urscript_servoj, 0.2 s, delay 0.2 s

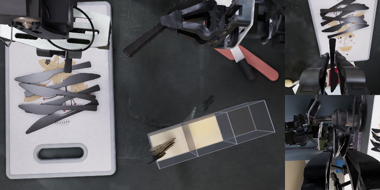R joints -1 -8 61 7 -52 87, 30 -49 222, 13 99 0, -1 0 -100, 14. L joints 0 2 12 2 77 -83, -3 111 162, 0 2 -100, 8 100 2, 10. Camera -116 -2 709, 7 -2 -100, 0 -100 2
servoj([-0.0245, -0.1446, 1.0598, 0.1218, -0.9139, 1.5216]) # right
rq_move(199) # right
servoj([0.0082, 0.0312, 0.2179, 0.0278, 1.3406, -1.4534]) # left
rq_move(215) # left

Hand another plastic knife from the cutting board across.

rq_move(255) # right
servoj([0.0152, 0.0729, 0.0394, 0.0281, 1.4515, -1.1122]) # left
rq_move(242) # left
